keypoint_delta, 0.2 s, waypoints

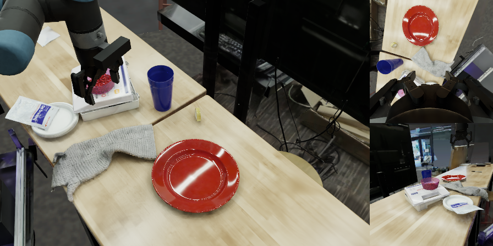R -204 625 673, 3 100 0, -55 2 -83, 85. Camera 924, 0 74 67, 100 0 0

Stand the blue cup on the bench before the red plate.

R556540588510498497494501509
